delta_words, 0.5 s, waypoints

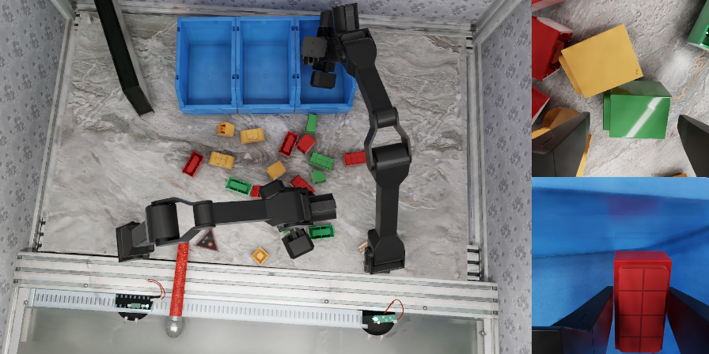R 131 1145 582, -37 82 43, 13 -41 90, 29. L 46 1181 128, 0 100 -1, 43 -1 -90, 59. Camera 1223, 0 98 20, 100 0 0

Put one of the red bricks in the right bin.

R right 1 down 15 away 15 cw 1 open 16 L left 1 down 21 near 1 cw 1 close 59
